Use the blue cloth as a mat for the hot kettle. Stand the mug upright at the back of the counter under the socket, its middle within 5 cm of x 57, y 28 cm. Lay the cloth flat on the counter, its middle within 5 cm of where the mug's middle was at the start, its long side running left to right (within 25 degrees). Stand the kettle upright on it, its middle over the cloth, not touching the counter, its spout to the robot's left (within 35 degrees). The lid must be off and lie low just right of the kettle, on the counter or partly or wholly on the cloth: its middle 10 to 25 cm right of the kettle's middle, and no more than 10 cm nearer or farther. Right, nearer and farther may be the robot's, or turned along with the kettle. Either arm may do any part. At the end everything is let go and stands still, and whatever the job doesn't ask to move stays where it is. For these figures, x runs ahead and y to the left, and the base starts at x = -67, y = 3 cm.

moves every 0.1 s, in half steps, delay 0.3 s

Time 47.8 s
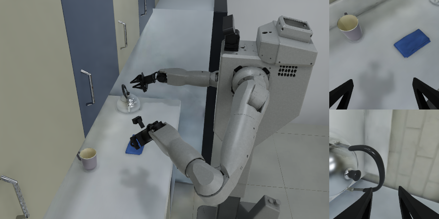C534 R440783735407535505465407494038e597765709 L460771573450571550571500570088e539725451 E500520

R502496502 L500496500
R502496502
hold
R500496500 L500496500
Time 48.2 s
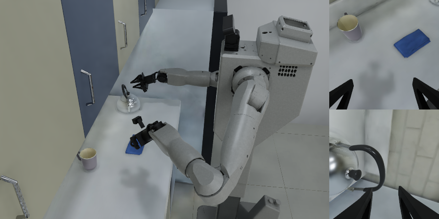C534 R440783735406535505465407494038e596765709 L460771573450571550571500570088e539726451 E500520

R500496500
hold
R500496500
R500496500
L500496500
L500496500
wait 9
R500496500
hold
hold
R473510507
R449522513498500500500
R455516510
R456504502
R455504498
R456514502
R461506497
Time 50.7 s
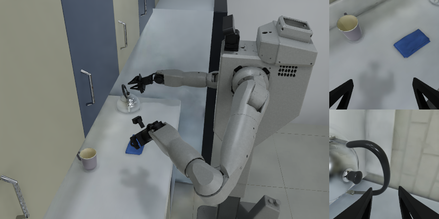C534 R433786738406534505466406496038e589765708 L460771574451571550571500570088e539726451 E500520

R469502495498498500500
R481500497 L500496500
R484500499
R483502495
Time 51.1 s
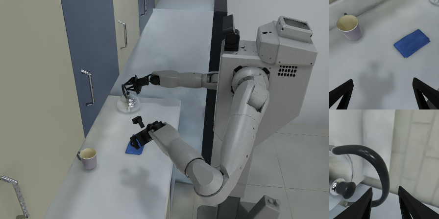C534 R427789739406535506465406496038e583765706 L460771574451571550571500570088e539726451 E500520

R481504493
R481502493
R481500495
R483500495
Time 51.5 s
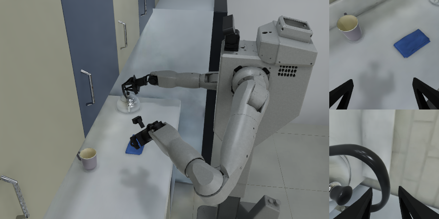C534 R424790739406535506465406496038e580765705 L460771574451571550571500570088e539726451 E500520

R489498494500498500462
R493498493500498500462
R495494495500498502476
R495494497500500500483
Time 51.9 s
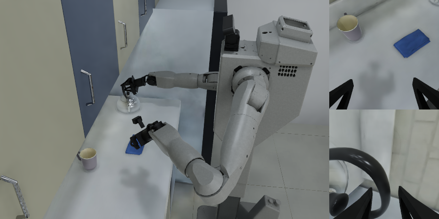C534 R422791739407535506465407496031e577765705 L460771574451571550571500570088e539726451 E500520

R495494495500500500483
R495494495500498500483
R495494497
R498492498
R498494498
R498494498
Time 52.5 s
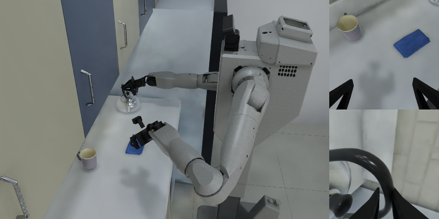C534 R422792739407535505464407496017e577765704 L460771574451571550571500570088e539726451 E500520

R498494498
R500494498
R500494498
R500496500
R500496500
R500496500
R500496500
R500496498
R500496500
R500496500
R500496500
R500496500
R500496500
R500496500
R500496500
R500496500
R500496500
R500496500
R500496500
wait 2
R500480500
R500464500
R500438498
R499414506499504506490
R494420513500504510490
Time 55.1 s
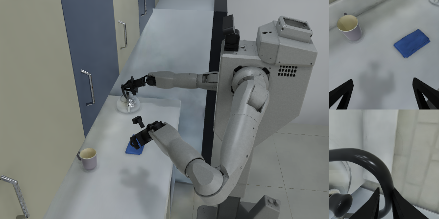C534 R422792738408538504462408496017e577765705 L460771574451571550571500570088e539726451 E500520

R489432520500504514490
R491450520502504510490
R493458515501504508490
R493458515502502510490
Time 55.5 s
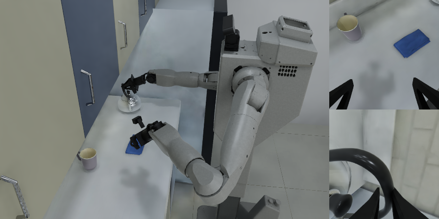C534 R423787736408539504460408496017e578765705 L460771574451571550571500570088e539726451 E500520

R490456514500502510490
R492462512501502508490
R495472507
R497482505
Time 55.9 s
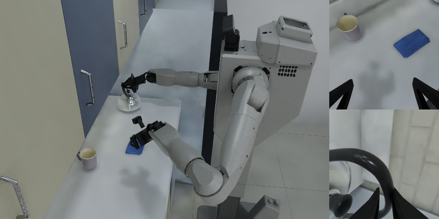C534 R423785737408538504462408496017e578764706 L460771574451571550571500570088e539726451 E500520

R498492502
R500496502
hold
hold
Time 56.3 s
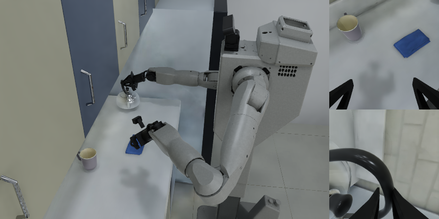C534 R422782738407536505464407496017e578764706 L460771574451571550571500570088e539726451 E500520

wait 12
R504496475
R509496448
R515500422
R515504410498500498490
R517510408
R511510435
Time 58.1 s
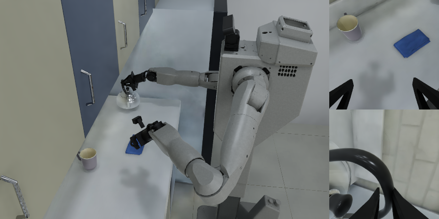C534 R423780734407535507464407495017e580765705 L460771574451571550571500570089e539726451 E500520

R511506437
R514500439
R517496422
R511502435
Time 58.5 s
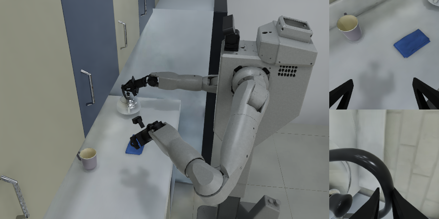C534 R425782720407536506464407497017e584769701 L460771574451571550571500570089e539726451 E500520

R510508431498498498490
R514508427
R518502418500502498490
R511500435
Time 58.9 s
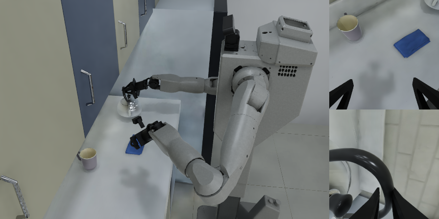C534 R427781710407535507464407497017e586771698 L460771574451571550571500570089e539726451 E500520

R511502435e510504488
R514502429e510506486
R519500420
R512500439
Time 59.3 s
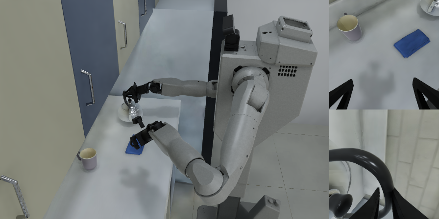C534 R430781697407536509464407499017e589774694 L460771574451571550571500570089e539726451 E500520

R511502435500500500490
R514502427
R518500414
R513500433
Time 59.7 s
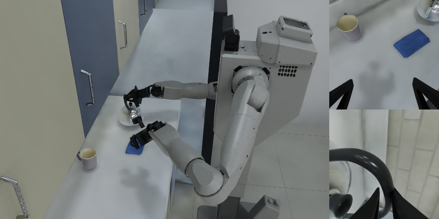C534 R432781686407536509464407499017e590776691 L460771574451571550571500570089e539726451 E500520

R513502433
R514500431500502498490
R519498420
R513498433
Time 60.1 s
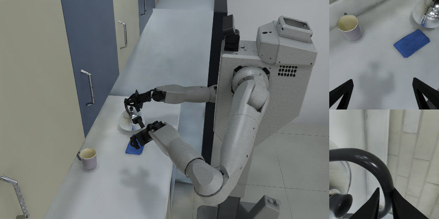C534 R434781675407536509464407499017e591778687 L460771574451571550571500570089e539726451 E500520

R514498427
R516500428502500500490
R518496418
R513496433
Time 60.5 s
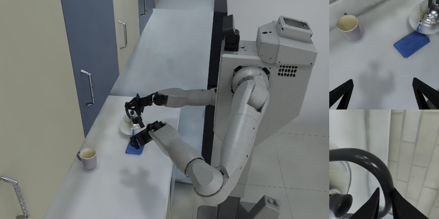C534 R436781663408537510463407500017e591780682 L460771574451571550571500570089e539726451 E500520

R514500427
R516502428500502500490
R519502420
R518522414e502508465
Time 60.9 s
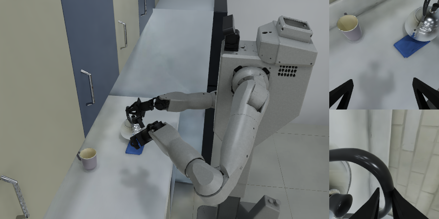C534 R439781652408537511463407499017e591782677 L460771574451571550571500570089e539726451 E500520

R516542418e506506466
R510534454
R506530485
R503522491
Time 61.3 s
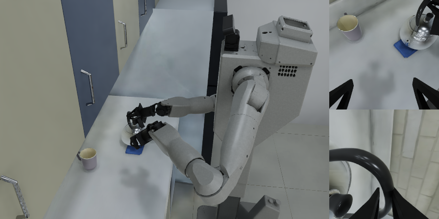C534 R441785639407536511464407500017e591784673 L460771574451571550571500570089e539726451 E500520

R503514491502500502525
R506510487502500498525
R507510485501498496521
R511524482499498492500
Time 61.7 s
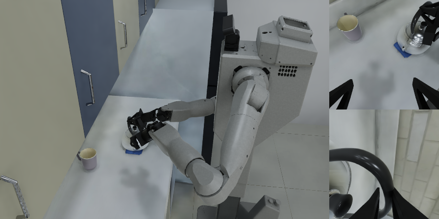C534 R441789639407535513465406499019e592784671 L460771574451571550571500570089e539726451 E500520

R511526484499498492500
R513528483500498490500
R511524484501498492500
R536508484489502496500
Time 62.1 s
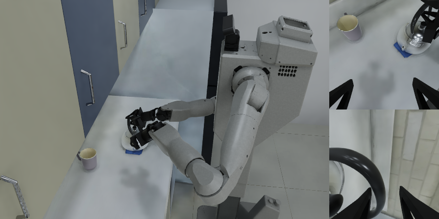C534 R440787639406532513467405499041e592784670 L460771574451571550571500570089e539726451 E500520

R562492485479506497500
R553494489483504497500
R533504492477504496500
R522502498466506494500
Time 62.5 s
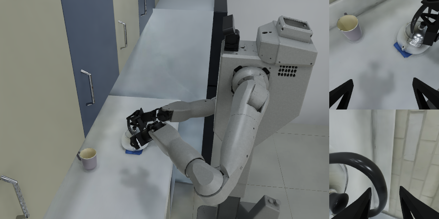C534 R445786637407534513467406505041e595785668 L460771573450571550571500570089e539726451 E500520

R524496500462508492500
R529496489460504493500
R529502489460504493500
R527500493462506492500
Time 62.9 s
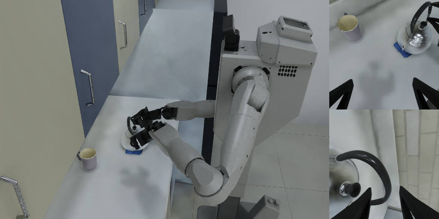C534 R450784637408538509466409525041e602786663 L460771573450571550571500570089e539726451 E500520

R525500492460506493500
R523500490461506495500
R523506492460504493500
R523508492460504493500
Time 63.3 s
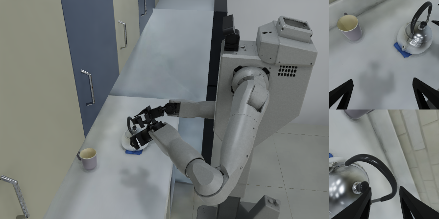C534 R455783636409542502464421551041e607788655 L460771573450571550571500570089e539726451 E500520

R520510497460504493511
R518510497460504493511
R518514497460504493506
R518514499462506494500
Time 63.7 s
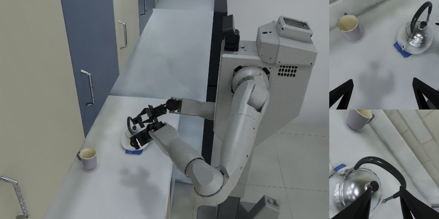C534 R458784635411545495464437569043e611788646 L460771573450571550571500570089e539726451 E500520

R518518499461504495500
R516520499460504493500e515494481
R513520504464504494500e512494498
R511520506473502495500
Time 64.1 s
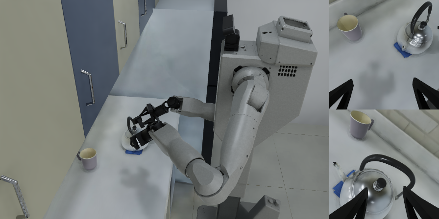C534 R461786636412544485466463587051e614788636 L460771573450571550571500570089e539726451 E500520

R512522510477504494500
R508516499485502496500
R508512488483498497500e509496517
R507514495479500495500e510498523
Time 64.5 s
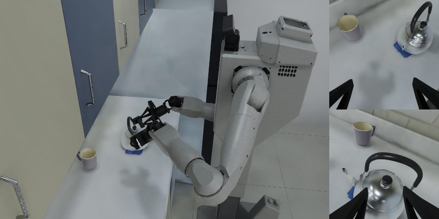C534 R462788638412542479469481593051e615787634 L460771573450571550571500570089e539726451 E500520

R510518509479502494500
R508518511487502494500
R507510495491500497500
R504506487e506496513
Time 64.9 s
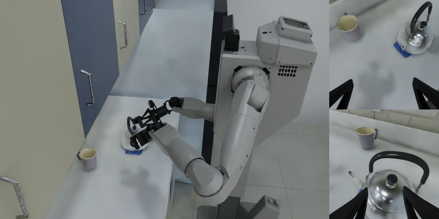C534 R463790639412540475471496595051e616787634 L460771573450571550571500570089e539726451 E500520

R505504491e505498517
R505504495
R504504501
R504502497
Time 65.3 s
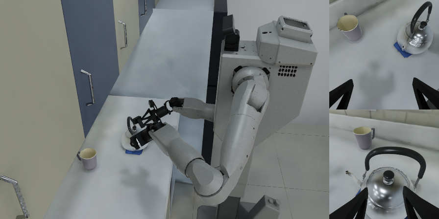C534 R463790638412539474472500596051e616787633 L460771573450571550571500570089e539726451 E500520

hold
hold
hold
hold
